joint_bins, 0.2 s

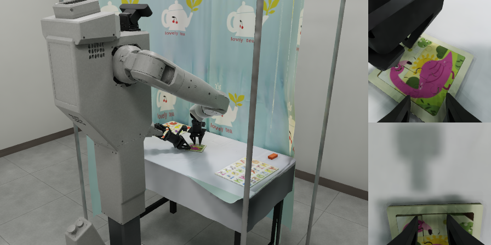R joints -60 -17 94 63 -118 -44 -44, 630 24 19, 13 5 -99, 32 -95 -1, 32. L joints 11 32 -49 -90 32 19 -4, 551 35 17, 66 -49 -57, -61 -79 -1, 39. Torso joints -239. Base. Head 0 51. Camera -948 -1204 883, 72 61 -34, 65 -76 0

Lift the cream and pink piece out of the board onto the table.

128 128 128 128 126 126 125 126 128 128 128 128 128 128 128 112 128 128 128 128 128 128
